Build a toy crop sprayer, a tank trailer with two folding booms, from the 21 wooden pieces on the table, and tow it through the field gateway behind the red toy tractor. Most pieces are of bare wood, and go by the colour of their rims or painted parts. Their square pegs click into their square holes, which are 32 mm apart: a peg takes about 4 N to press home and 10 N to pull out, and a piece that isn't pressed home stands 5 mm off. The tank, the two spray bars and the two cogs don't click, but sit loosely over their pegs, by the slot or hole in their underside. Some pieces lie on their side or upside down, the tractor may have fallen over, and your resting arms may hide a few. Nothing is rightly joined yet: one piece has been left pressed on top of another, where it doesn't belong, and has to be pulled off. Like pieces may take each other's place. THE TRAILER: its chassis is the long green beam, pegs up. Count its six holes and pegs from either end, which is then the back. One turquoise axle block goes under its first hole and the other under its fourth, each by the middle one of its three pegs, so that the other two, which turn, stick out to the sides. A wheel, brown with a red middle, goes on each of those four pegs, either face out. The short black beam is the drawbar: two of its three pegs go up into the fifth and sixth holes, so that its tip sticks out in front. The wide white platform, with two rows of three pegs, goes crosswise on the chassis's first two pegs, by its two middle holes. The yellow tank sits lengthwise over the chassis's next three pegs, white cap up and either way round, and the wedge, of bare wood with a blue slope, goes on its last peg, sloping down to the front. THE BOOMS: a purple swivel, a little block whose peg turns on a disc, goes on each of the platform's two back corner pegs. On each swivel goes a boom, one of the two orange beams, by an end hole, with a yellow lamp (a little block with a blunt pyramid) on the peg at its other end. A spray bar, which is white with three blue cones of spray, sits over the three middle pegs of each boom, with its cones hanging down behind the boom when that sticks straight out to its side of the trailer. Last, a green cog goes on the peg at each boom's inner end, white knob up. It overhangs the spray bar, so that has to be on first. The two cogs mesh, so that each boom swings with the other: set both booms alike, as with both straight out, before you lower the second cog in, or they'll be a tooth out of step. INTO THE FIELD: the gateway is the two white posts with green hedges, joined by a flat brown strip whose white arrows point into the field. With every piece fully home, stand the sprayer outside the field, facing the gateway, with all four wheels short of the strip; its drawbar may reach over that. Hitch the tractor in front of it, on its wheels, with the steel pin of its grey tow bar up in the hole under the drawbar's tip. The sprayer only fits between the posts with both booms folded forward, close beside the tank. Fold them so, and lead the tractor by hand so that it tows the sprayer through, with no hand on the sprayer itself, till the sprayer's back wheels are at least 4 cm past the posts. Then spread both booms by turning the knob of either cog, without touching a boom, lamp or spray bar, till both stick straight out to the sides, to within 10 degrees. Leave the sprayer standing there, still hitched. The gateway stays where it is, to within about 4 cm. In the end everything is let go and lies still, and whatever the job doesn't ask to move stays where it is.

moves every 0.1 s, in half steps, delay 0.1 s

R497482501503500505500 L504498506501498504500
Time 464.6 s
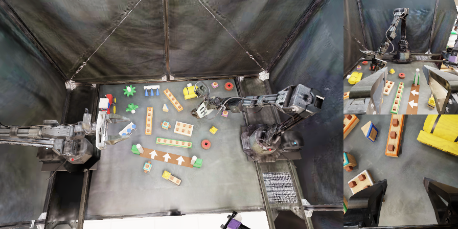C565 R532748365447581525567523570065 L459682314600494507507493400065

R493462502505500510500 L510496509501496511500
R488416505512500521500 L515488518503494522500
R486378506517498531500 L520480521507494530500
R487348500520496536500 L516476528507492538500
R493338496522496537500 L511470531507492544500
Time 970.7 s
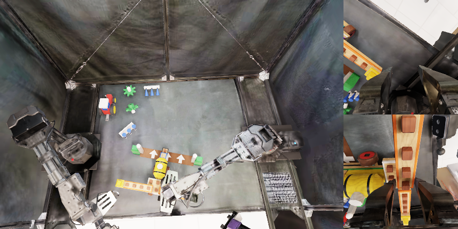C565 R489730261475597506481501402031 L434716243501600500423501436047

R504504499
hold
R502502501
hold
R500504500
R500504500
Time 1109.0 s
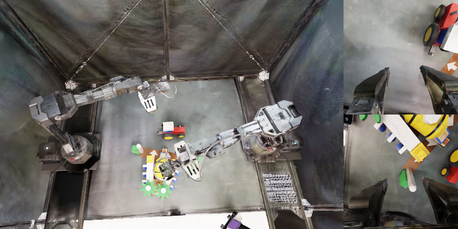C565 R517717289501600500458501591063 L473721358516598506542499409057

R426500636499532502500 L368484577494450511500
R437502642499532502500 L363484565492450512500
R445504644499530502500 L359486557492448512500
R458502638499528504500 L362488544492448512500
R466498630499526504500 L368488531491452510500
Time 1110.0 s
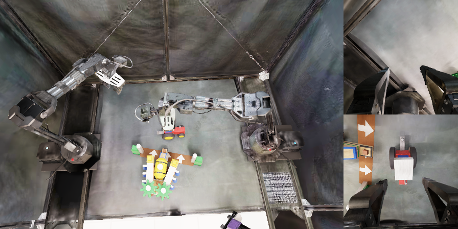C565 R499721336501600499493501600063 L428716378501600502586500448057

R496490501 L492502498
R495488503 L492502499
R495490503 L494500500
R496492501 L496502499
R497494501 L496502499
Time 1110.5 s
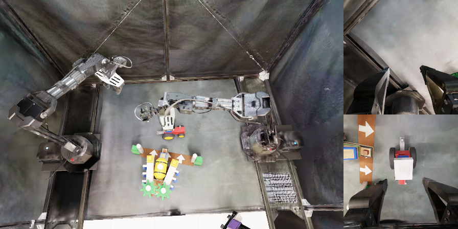C565 R498720336501600499493501600063 L428716378500600501586500449057

R500496500
hold
hold
hold
hold
R500496500
R499496502
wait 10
R501514498
R501526498
R501554498
R503574497
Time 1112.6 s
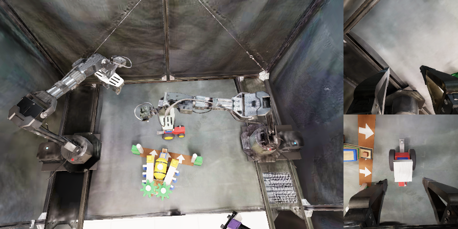C565 R498722336499600499493501600063 L427716378500600501586501450057

R504572499
R505564497
R505546497
R508536496
R508528496
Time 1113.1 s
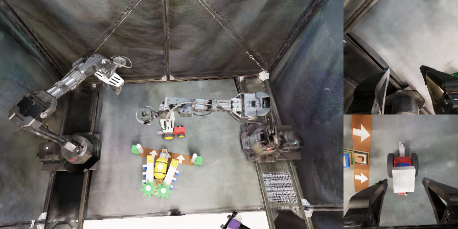C565 R497730336497600499493501600063 L427716378500600501586501450057

R507524498
R507524498
R508526496
R505518497
R503510497
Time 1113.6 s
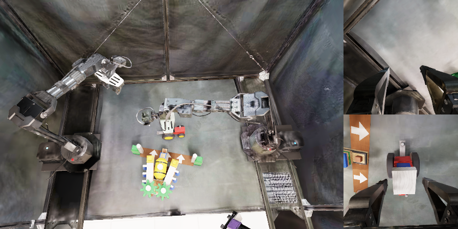C565 R498732336499600499493501600063 L427716378500600501586501450057

R503504499
R503504499
hold
hold
hold
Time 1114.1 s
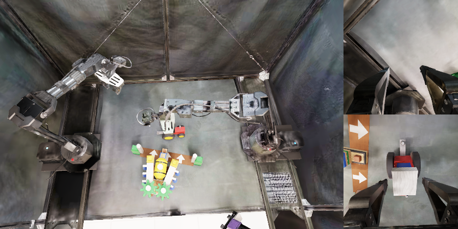C565 R498733336500600499493501600063 L427716378500600501586501450057

hold
R500502500502500501460
R500500500499500502460
R500498500500500500460
R499496502502500501460
R500498500502500501460
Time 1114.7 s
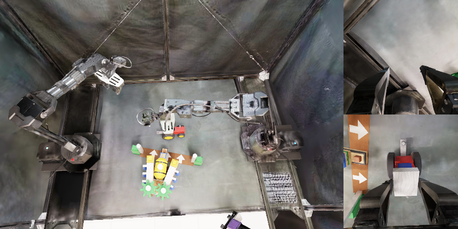C565 R498733336500600499493501600042 L427716378500600501586501450057

R499498502499500502460
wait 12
R500482500
R498468499
R496458494504482499490
R490452491508466501490
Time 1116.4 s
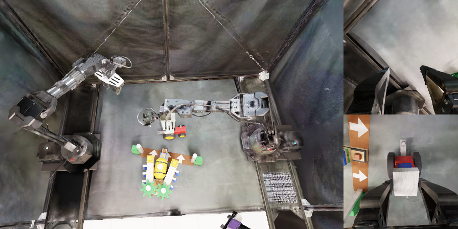C565 R499732336502600499492502600042 L427716378500600501586501450057

R488464486513442500490
R487474477513424498490
R483482474514416494490
R483488474517416493490
R485496476518416489490
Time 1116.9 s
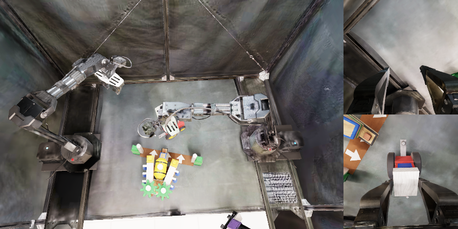C565 R498728334503600508444496583042 L427716378500600501586501450057

R485500476517416487490
R485500476516418484490
R485500476516418484490
R486508479514434488490
R488518479512450489490
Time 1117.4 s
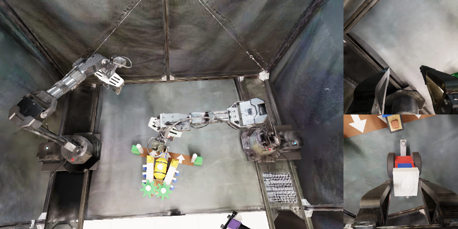C565 R496728331505598521405498531042 L427716378500600501586501450057

R490528484508474494490
R495536488503490497490
R498526493
R499514496
R499508496
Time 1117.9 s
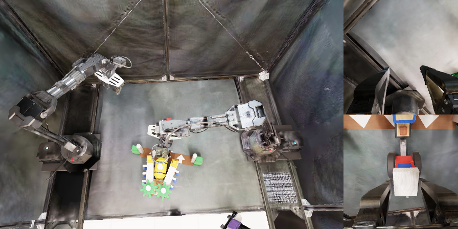C565 R494732328503597524401500515042 L427716378500600501586501450057

R499506496
R499508496
R499506496
R499504497
hold
hold
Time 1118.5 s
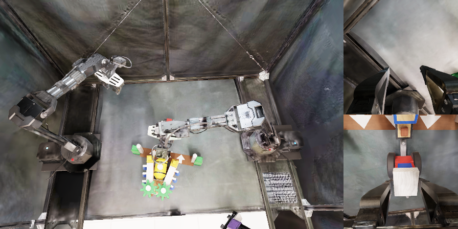C565 R494733328504597525401501515042 L427716378500600501586501450057

R499496497
hold
R498496499
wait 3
R497502495
R497504489
R496502480
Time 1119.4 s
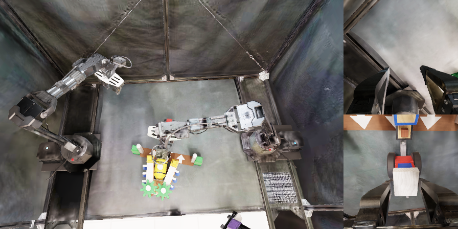C565 R494733328504597525401501515042 L427716378500600501586501450057

R496500473
R497502472
R497502472
R495500475
R495502475
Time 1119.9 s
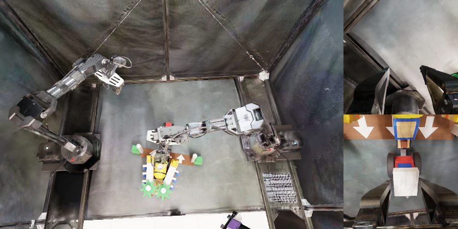C565 R493733323504597525401500514042 L427716378500600501586501450057

R499502483
R501502492
hold
hold
hold
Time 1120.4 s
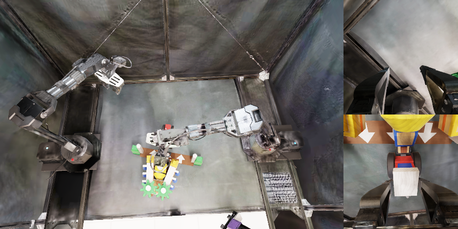C565 R493733320504597525401500514042 L427716378500600501586501450057

R501500498
R501498498
hold
R501496498
R501494498
R500494500
R501490498
R500488500
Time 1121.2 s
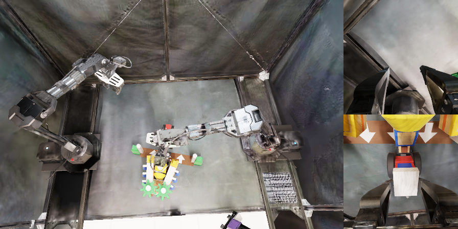C565 R493733320505597525401501515042 L427716378500600501586501450057

R498488499
R499488502
R501490498
R500490500
R499492497
